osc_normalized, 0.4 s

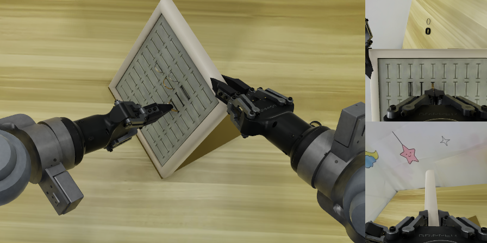R 415 12 202, 63 68 -37, 48 -72 -51, 16. L 392 82 125, 48 -72 -51, -29 41 -86, 2. Camera 97 40 1000, 30 2 -95, 6 -100 0

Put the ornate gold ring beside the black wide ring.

[-0.004, 0.003, -0.001, -0.001, 0.004, 0.002, 1.00, -0.063, 0.088, 0.055, 0.000, 0.000, 0.000, 1.00]
